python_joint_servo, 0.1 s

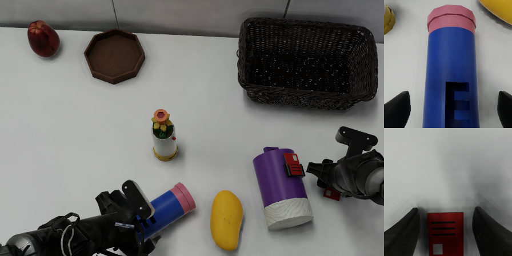R joints 6 109 -48 -19 21 38, 342 -297 13, 25 -7 -97, -25 -97 1, 51. L joints -43 85 -24 -3 0 16, 212 92 71, 37 -42 -83, -78 -62 -3, 79. Camera 16 -16 951, 41 3 -91, 7 -100 0
right.servo_j([0.104, 1.896, -0.844, -0.329, 0.358, 0.659])
right.gripper.move(0.051)
left.servo_j([-0.746, 1.492, -0.426, -0.053, 0.004, 0.272])
left.gripper.move(0.079)

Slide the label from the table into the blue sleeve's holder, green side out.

right.servo_j([0.100, 1.906, -0.842, -0.328, 0.337, 0.663])
right.gripper.move(0.050)
left.gripper.move(0.080)
